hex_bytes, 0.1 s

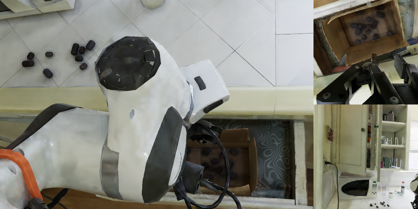R -119 678 166, 1 100 1, -93 1 37, 33. Camera 711, -25 92 31, 97 26 0

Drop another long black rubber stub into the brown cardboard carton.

7329157C880B803700A10
